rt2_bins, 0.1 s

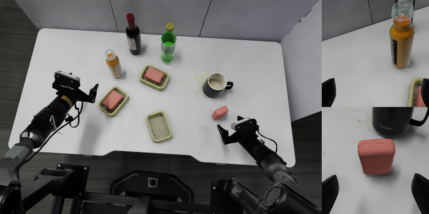R 255 -297 88, 68 36 -64, 46 -89 -2, 84. L 348 276 176, 82 -12 -57, -26 -95 -17, 98. Camera 41 -29 921, 30 1 -95, 8 -100 1

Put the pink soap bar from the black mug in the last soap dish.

0 128 128 128 128 128 127 37 128 128 128 128 128 128 0
